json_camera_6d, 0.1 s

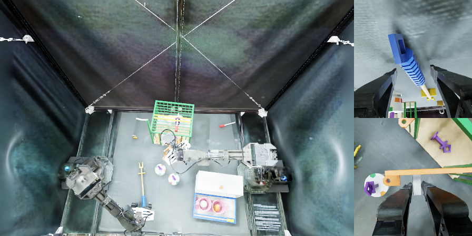R -25 185 1097, -32 7 95, 75 -59 29, 12. L -183 476 1113, 3 2 100, -100 -8 3, 50. Camera 1234, 2 -44 -90
{"right": {"position": [-0.025, 0.185, 1.097], "rotation": [-0.582, -0.801, -0.139, 0.748, -0.595, 0.295], "gripper": 0.012}, "left": {"position": [-0.183, 0.476, 1.113], "rotation": [-0.080, 0.997, -0.014, -0.996, -0.080, 0.030], "gripper": 0.050}}

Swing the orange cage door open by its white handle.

{"right": {"position": [-0.002, 0.195, 1.092], "rotation": [-0.738, -0.634, -0.230, 0.529, -0.756, 0.386], "gripper": 0.010}, "left": {"position": [-0.183, 0.476, 1.113], "rotation": [-0.081, 0.997, -0.013, -0.996, -0.080, 0.029], "gripper": 0.050}}
